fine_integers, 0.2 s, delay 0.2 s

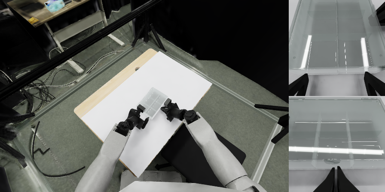R 529 -45 23, 49 66 -57, 81 -59 1, 4. L 484 80 22, 64 -46 -62, -59 -81 -1, 79. Base. Camera 154 60 865, 48 1 -87, 3 -100 0
52872,-4471,2282,-21928,-11253,-11558,391,48441,8034,2210,24801,-8136,12076,7943,0,0,0

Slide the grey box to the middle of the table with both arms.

54287,-4932,2104,-22119,-11035,-11612,546,50024,7618,2004,24666,-8396,11939,7983,-38,0,1
